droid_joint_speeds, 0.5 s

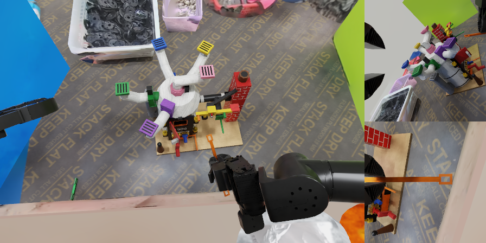R joints -103 -55 111 -140 47 -14 68, 373 -99 128, 53 14 -84, -33 94 -5, 8. L joints 52 83 82 -111 -34 -58 -14, 418 279 373, 61 -66 -44, 34 72 -61, 38. Camera 146 3 873, 42 0 -91, 0 -100 0

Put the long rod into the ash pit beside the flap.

[0.50, 0.01, 0.11, -0.27, 1.17, 0.50, 0.35, 1.00, 0.00, 0.00, 0.00, 0.00, 0.00, 0.00, 0.00, 0.59]
